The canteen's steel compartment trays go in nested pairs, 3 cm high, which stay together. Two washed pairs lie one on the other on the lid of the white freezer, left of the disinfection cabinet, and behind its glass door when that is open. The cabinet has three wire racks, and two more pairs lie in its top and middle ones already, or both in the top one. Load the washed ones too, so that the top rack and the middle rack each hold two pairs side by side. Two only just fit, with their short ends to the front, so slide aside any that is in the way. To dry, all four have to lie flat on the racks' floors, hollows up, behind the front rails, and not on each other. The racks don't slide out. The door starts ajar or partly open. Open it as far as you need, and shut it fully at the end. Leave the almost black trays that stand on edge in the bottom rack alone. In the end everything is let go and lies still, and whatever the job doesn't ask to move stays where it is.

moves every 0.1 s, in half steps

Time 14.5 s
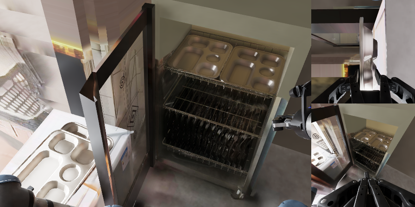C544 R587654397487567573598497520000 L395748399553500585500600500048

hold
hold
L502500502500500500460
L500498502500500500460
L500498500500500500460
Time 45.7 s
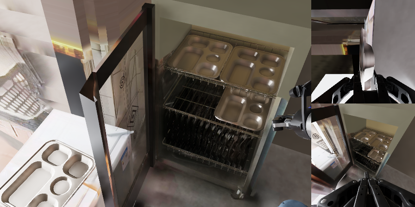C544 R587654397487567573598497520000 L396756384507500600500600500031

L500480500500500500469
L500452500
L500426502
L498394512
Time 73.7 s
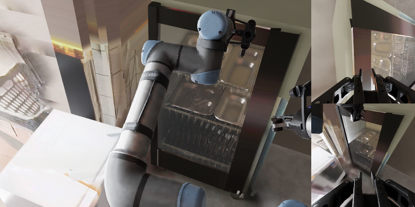C544 R587654397487567573598497520034 L567642488536553577478585452034

R500500500500500500526 L449474395500500500525
R500500500500500500513 L460480416500500500512
R500500500500500500512 L470484436500500500513
L479490457
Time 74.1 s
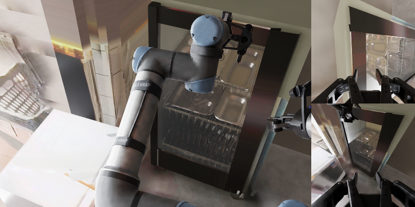C544 R587654397487567573598497520053 L562639478536553577478585452053

L487494474
L492498485
L495500493
L499502496
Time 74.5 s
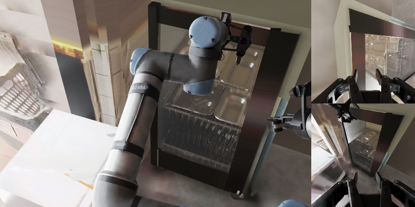C544 R587654397487567573598497520053 L561638476536553577478585452053

hold
hold
hold
hold
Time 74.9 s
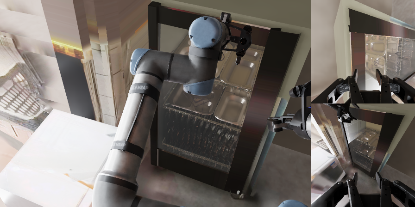C544 R587654397487567573598497520053 L561638476536553577478585452053

hold
hold
hold
hold
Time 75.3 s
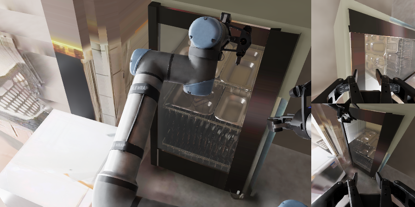C544 R587654397487567573598497520053 L561638475536553577478585452053

hold
hold
hold
hold
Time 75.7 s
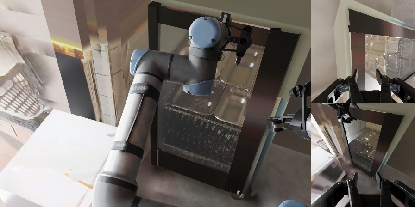C544 R587654397487567573598497520053 L561639475536553577478585452053

done
